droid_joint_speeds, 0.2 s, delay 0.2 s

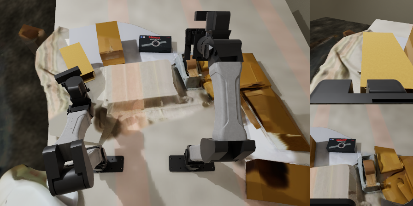R joints 1 80 101 -61 0 0, 337 -194 324, 76 2 -65, 2 -100 0, 73. L joints 12 64 26 20 -18 -5, 329 321 131, 82 50 -29, 52 -86 -1, 0. Camera -143 -16 866, 46 -3 -89, -1 -100 2

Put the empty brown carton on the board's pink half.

[0.00, 0.00, 0.00, 0.00, 0.00, 0.00, 0.01, -0.51, -0.52, -0.15, -0.44, -0.46, -0.19, 1.00]
